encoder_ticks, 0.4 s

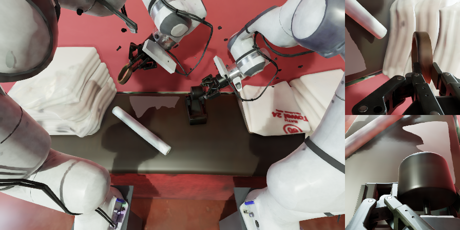R joints 5 22 0 -124 66 117 38, 507 -84 129, -12 81 -57, 99 13 -2, 74. L joints -13 1 -21 -118 39 88 -50, 455 212 328, 0 75 -67, -10 66 74, 20. Camera -117 28 728, 63 3 -78, 2 -100 -2
2100,2304,2045,639,2802,3374,2481,74,1905,2064,1813,707,2496,3051,1483,20

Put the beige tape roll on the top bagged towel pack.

2099,2308,2045,643,2815,3373,2469,34,1905,2039,1814,636,2596,2981,1481,0
